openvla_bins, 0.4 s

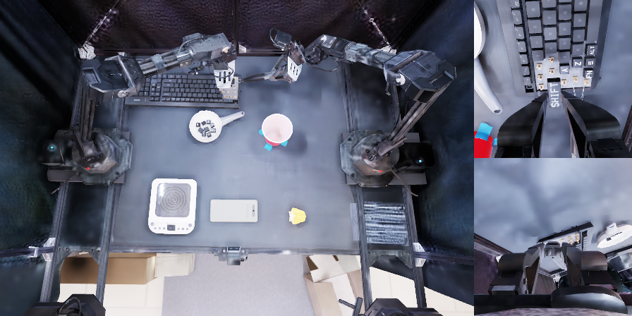R 127 -295 1021, -67 21 71, -25 84 -48, 23. L -33 -266 1012, 1 23 97, 2 -97 23, 14. Camera 1004, -1 -25 -97

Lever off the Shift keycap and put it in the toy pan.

128 128 128 128 128 128 0 99 192 118 128 125 129 0
